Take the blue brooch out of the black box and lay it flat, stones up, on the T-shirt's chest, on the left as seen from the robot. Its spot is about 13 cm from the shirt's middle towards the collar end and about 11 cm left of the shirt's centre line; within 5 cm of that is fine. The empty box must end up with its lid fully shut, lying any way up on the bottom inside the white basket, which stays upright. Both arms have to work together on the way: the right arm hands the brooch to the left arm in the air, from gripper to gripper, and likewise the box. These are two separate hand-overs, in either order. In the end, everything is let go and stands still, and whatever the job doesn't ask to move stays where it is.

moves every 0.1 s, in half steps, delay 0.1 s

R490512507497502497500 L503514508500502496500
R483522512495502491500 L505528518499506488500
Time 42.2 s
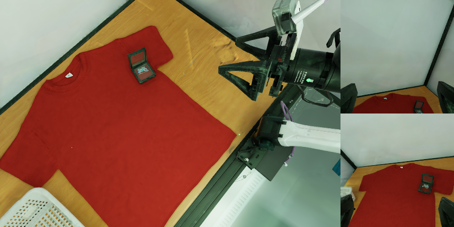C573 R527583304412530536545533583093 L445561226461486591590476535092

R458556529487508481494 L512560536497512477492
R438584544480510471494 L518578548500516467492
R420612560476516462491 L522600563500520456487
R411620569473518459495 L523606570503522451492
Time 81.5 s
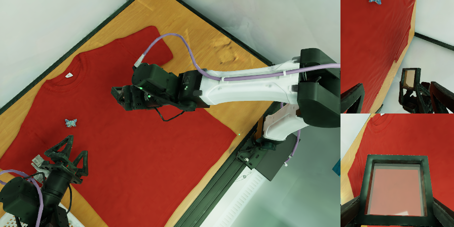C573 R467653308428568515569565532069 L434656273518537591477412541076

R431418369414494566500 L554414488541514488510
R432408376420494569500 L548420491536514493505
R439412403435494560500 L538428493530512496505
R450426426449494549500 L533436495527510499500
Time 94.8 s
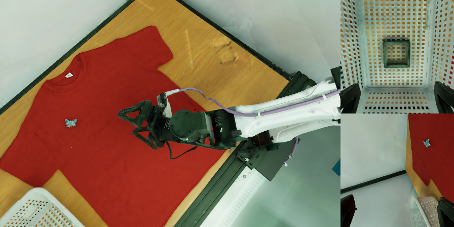C573 R472634284406528519523594473090 L429645188483597514561500579085

hold
hold
hold
hold
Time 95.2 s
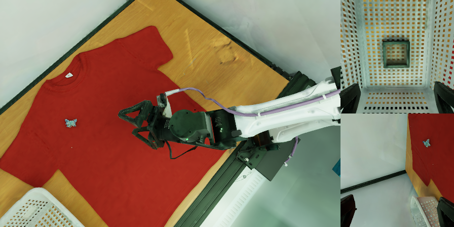C573 R472634284406528519523594473090 L429645188483597514561499579085

hold
hold
hold
hold
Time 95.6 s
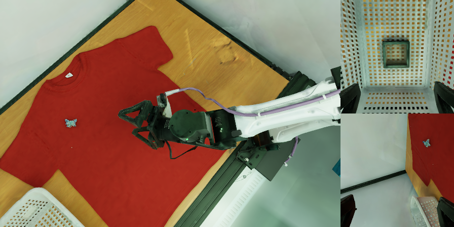C573 R472634284406528519523594473090 L429645188483597514561499579085

done
